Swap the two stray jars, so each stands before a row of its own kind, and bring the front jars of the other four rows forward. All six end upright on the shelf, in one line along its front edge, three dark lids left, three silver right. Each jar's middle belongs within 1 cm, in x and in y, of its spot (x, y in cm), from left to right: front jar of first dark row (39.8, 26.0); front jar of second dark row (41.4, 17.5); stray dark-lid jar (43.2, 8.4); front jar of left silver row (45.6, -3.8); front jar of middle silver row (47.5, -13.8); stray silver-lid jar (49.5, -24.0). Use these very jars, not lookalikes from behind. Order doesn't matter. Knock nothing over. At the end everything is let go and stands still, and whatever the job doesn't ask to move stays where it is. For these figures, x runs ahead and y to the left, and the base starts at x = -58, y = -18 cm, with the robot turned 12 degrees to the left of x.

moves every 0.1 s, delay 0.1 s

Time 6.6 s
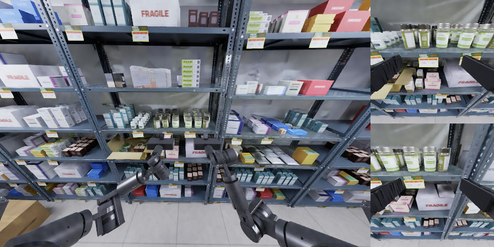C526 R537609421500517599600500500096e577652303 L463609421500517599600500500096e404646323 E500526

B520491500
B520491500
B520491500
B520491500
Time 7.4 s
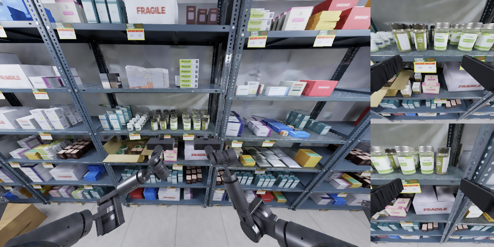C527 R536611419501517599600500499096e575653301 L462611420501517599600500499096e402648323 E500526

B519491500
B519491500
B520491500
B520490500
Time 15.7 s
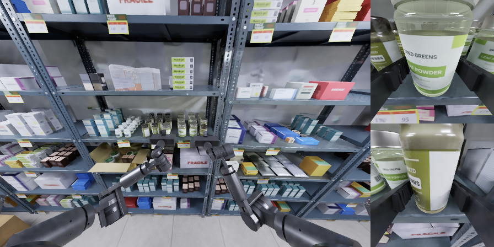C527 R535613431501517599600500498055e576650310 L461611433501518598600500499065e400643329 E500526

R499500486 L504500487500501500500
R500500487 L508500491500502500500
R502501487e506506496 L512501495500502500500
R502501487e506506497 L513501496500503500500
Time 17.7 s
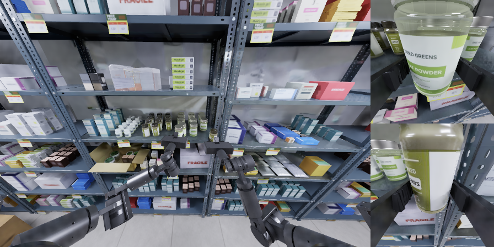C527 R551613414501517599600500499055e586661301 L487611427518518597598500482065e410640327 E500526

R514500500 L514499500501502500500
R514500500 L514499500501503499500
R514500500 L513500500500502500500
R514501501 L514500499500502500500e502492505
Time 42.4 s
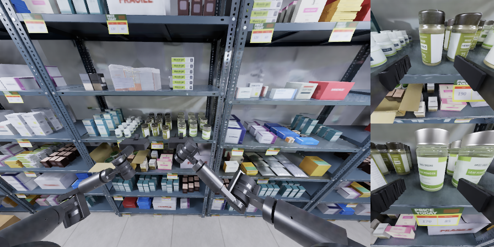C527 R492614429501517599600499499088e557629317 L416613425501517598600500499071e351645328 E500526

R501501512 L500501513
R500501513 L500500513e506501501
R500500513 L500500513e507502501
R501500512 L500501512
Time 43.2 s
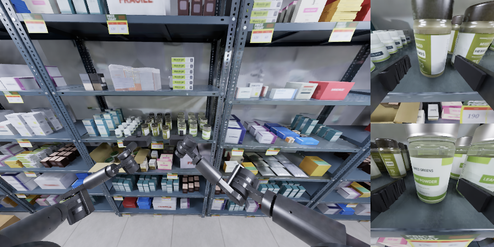C527 R492614438501517599600499499088e557623321 L416614435501517598600500499071e353643330 E500526

R500500505 L500500505
R500500504 L500500505
R500500506 L500500506
R500500506 L500500506
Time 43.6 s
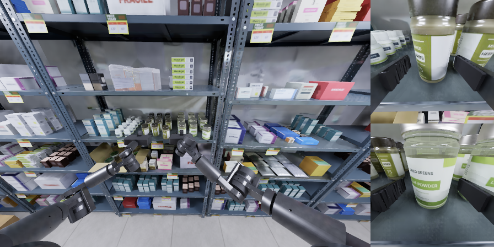C527 R492615441501517599600499499088e557621322 L416614438501517598600500499071e353643331 E500526

R500500504 L500500505
R500500504 L500500504
R499500505 L500500505
R499500504e495496498 L500499505
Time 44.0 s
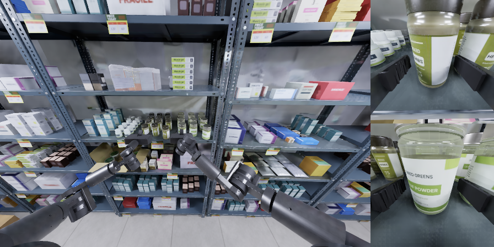C527 R492615443501517599600499499088e556620323 L416614440501517598600500499071e354642331 E500526

R500499502e496498496 L500499502
R500501501 L500500501
R500501502 L500500502
R500500501500500500494 L500500501500499500494
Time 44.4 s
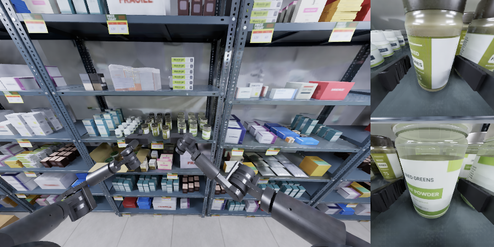C527 R492615444501517599600499499088e555619323 L416614441501517598600500499071e354642332 E500526

R500499500500500500494 L500499500500499500494
R500500500500500500488 L501499500500500499488
R500500500500500500488 L500500500500500499488
R500500500500500500488 L500500500500500500488
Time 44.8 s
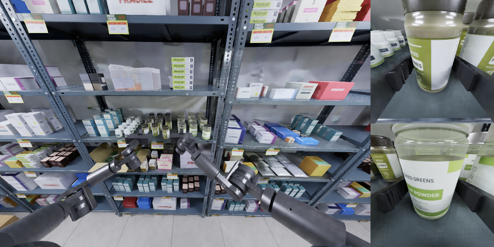C527 R492615444501517599600499499075e555618323 L416614441500517598600500500058e355642332 E500526

R500500500500500500488 L500500500500500500488
R500500500500500500488 L500500500500500500488
R500500500500500500488 L500500500500500500494
R500500500500500500488 L500500500500500500494
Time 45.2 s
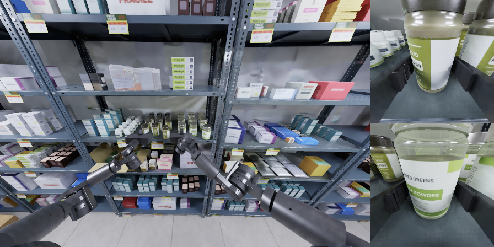C527 R492615444501517599600499499065e555618323 L416614441500517598600500500055e355642332 E500526

R500500500500500500494 L500500500500500500494
R500500500500500500494 L500500500500500500504
R500499500500500500494 L500499500
R500497500500500500504 L500497500
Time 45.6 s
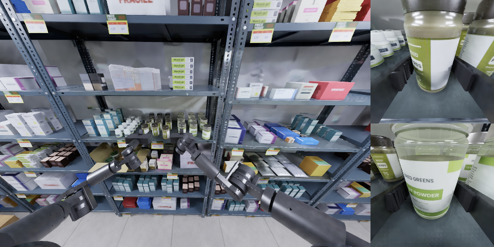C527 R492615444501517599600499499065e555618323 L416614441500517598600500500056e355641332 E500526

R500492500 L500492500
R500488500 L500488500
R500492500 L500492500
R499498500 L500497501
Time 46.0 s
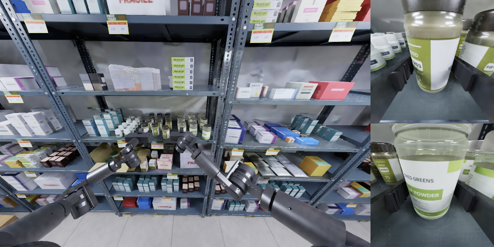C527 R492612444501517599600499499065e555617323 L416611441500517598600500500056e355640333 E500526

hold
hold
hold
R500500495 L500501497
R500501491 L500501494
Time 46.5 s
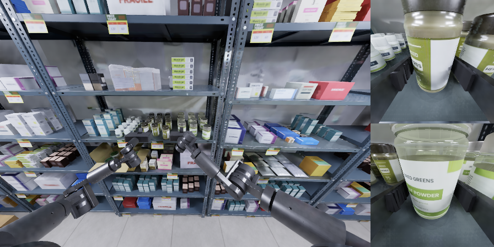C527 R492611444501517599600499499065e555617323 L416611441500517598600500500056e355640333 E500526

R499502491 L499502494
R499502492500500501500 L499502495
R499502492 L499501495
R499501493 L500501495
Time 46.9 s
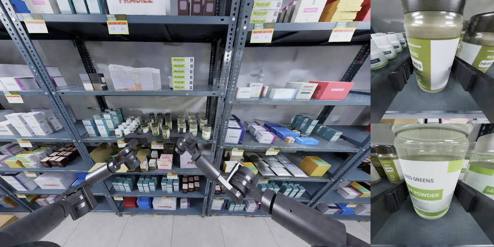C527 R492611440501517599600500499065e555620321 L416611439500517598600500500056e355641332 E500526

R499501495 L500501497
R499501496 L499502498
R499502495 L499502497
R499502495 L499502497
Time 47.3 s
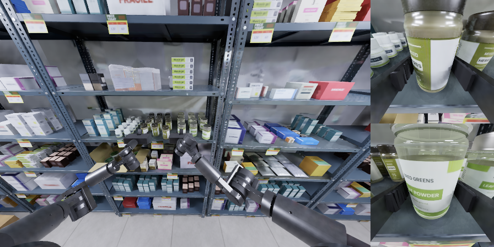C527 R492612438501517599600500499065e555622320 L416612437500517598600500500056e354642332 E500526

R499501496 L499501498
R499501496 L500501498
R499501497 L500502498
R499501497 L499502498
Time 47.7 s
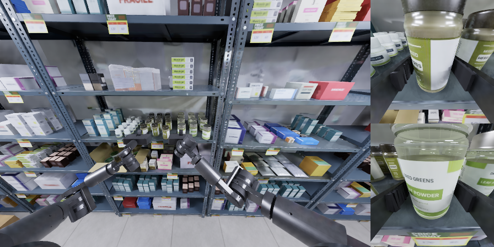C527 R491612436501517599600500499065e555623319 L415612436500517598600500500056e354642331 E500526

R499501497 L499501498
R499501497
R500501498 L500501499
R500501498 L500501499
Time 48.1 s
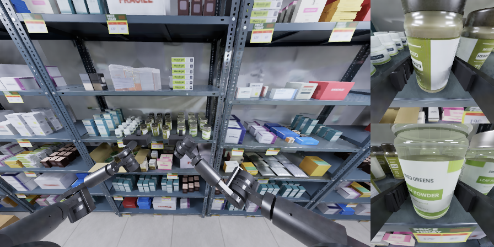C527 R491612435501517599600500499065e555624318 L415613436500517598600500500056e353643331 E500526

R499501497 L499501499
R499501498 L499501499
R500502499 L500502499
R500502500 L500502500
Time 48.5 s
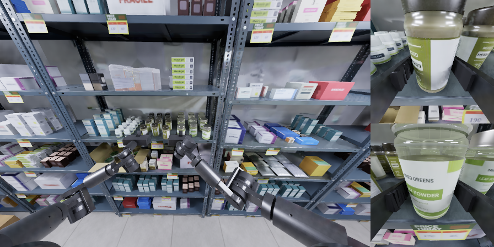C527 R491613434501517599600500499065e555624318 L415613435500517598600500500056e353643330 E500526

R500502500 L500502500
R500502500 L500502500
R500502500 L500502500
R500503500 L500503500e501505495
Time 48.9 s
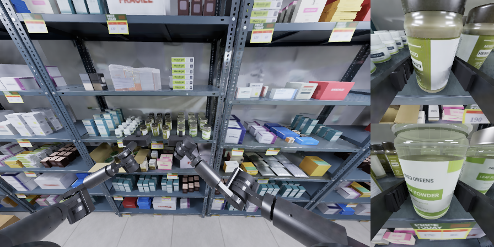C527 R491614434501517599600500499065e555625318 L415614435500517598600500500056e353643330 E500526

R500502500 L500502500e501505495
R500501500500500500516 L500501500500501500515
R501501500500500500516 L500501500500501500515
R501500500500500500504 L499501500500500500505
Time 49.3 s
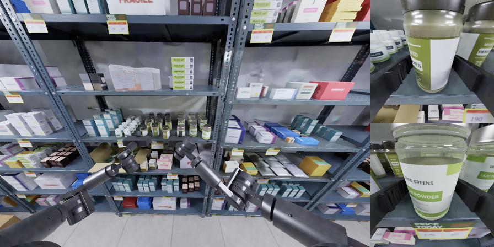C527 R491614434501517599600500499078e555625318 L415614435501517599600500499067e353644329 E500526

R500500501
hold
hold
hold
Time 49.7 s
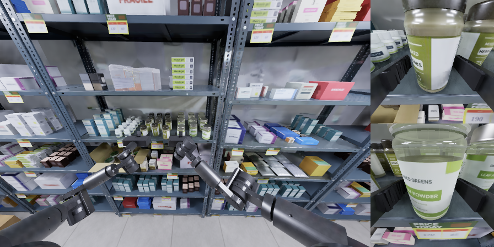C527 R491614434501517599600500499080e555625317 L415614435501517599600500499070e353644329 E500526

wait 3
R500499494 L500499495
R500499488 L500499490
R500500486 L500499489
R499499486 L500499490
R500499487 L501499490
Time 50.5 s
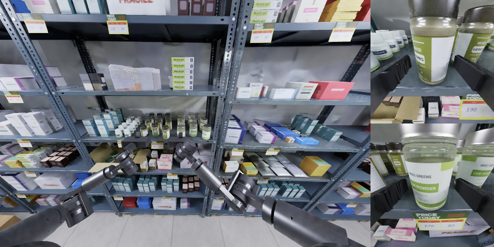C527 R491614430501517599600500499080e555628315 L415614431501517599600499499070e353645328 E500526

R502499487 L502499490
R503500487 L502499490
R503500487 L502499490
R507500491 L505499492e510507496
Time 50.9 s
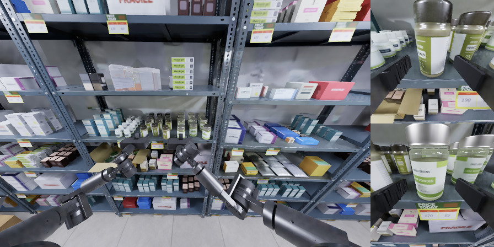C527 R492613424501517599600500499080e556632313 L415613427501517599600500499070e353646327 E500526

R511500495e511509504 L508499493e514507497
R512501496e513509506 L510500493
R512500496 L509499494
R513501498 L509499497500499500500
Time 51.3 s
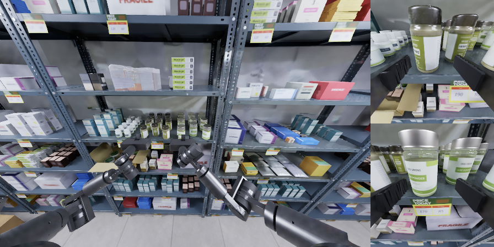C527 R496613421501516599600500499080e559636313 L418613424501517599600500499070e357648326 E500526

R514501500 L511500499
R514501500 L512499499
R514501500 L511499500
R514501500e512506506 L511499500e515503499
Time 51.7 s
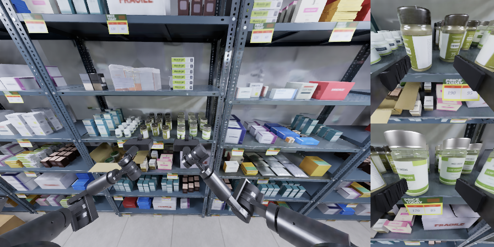C527 R502613420501516599600500499080e563639313 L423613423500517599600500500070e362649327 E500526

R514501500e513505507 L510500500500499500500e516504499
R514500501 L511501500
R513500501 L511500500
R508501500 L506499500
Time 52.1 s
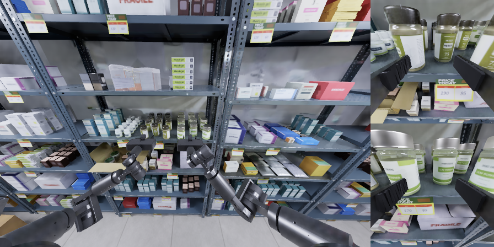C527 R508613420501516599600500499080e568642314 L427613423499517598600500501070e368649327 E500526

R507501501 L506499500
R509500502 L508499500
R510501502 L507499500500499500500
R509501501 L506500500
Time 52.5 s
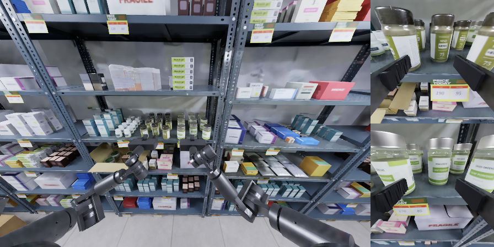C527 R511613421501516599600500499080e571644315 L430613423499517598600500501070e370649327 E500526

R507501501 L507500500
R506501502 L506499500
R505500501 L504499500
R504500503 L503500501e507502498
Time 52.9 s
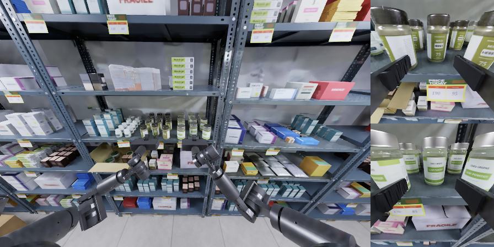C527 R514613421501516599600500499080e573645315 L433613423498517598600500502070e373649328 E500526

R502500505e504498506 L503500502e507502498
R501500505 L503500502
R501500504 L502499502
R501500503 L502500502
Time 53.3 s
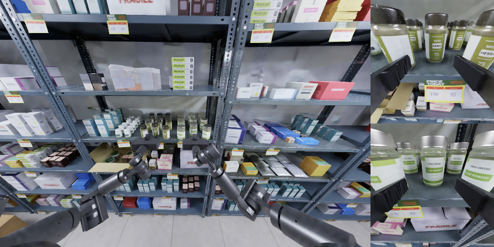C527 R515613423501517599600500499080e574644317 L434613424498517598600500502070e375649328 E500526

R501500504 L502500501
R501500504 L502499501
R501500503 L502499501
R501500502 L501500501
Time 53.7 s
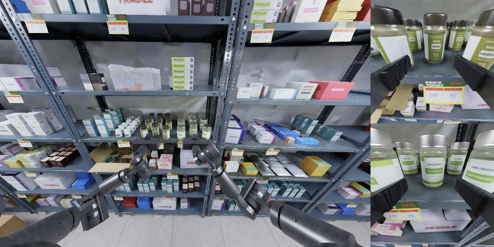C527 R515613424501517599600500499080e574644317 L434613424498517598600500502070e376649328 E500526

R501500502 L501500501
R501500502 L502500501
R501500503 L502499501
R500500503 L501499501
